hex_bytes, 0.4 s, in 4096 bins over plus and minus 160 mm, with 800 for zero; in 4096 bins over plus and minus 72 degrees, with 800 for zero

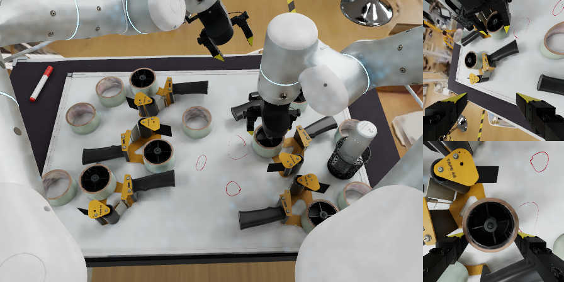R 163 836 531, 2 100 2, -100 2 -3, 84. L 73 715 734, 47 88 1, -86 46 -19, 86. Camera 894, 0 86 51, 100 0 0

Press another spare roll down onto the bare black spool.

7FD7FE840800800800723800800800800800800000
